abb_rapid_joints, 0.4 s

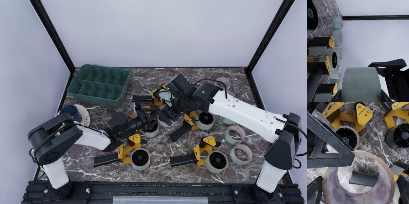R joints 55 107 99 -52 0 -1, 288 -27 200, 30 41 -86, 80 -60 0, 94. L joints -51 107 39 66 11 -90, 293 13 170, 51 -86 -2, 2 -1 100, 48. Camera -121 12 860, 57 3 -82, 2 -100 -2
T_ROB_R: MoveAbsJ [54.5,106.6,99.4,-52.3,-0.2,-0.9], vmax, fine, tool0;
T_ROB_R: g_MoveTo 93.6;
T_ROB_L: MoveAbsJ [-51.1,107.1,39.2,66.1,11.0,-89.8], vmax, fine, tool0;
T_ROB_L: g_MoveTo 47.5;

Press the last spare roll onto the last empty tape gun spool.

T_ROB_R: MoveAbsJ [54.4,105.6,94.3,-48.8,-1.2,-0.9], vmax, fine, tool0;
T_ROB_R: g_MoveTo 94.6;
T_ROB_L: g_MoveTo 31.7;
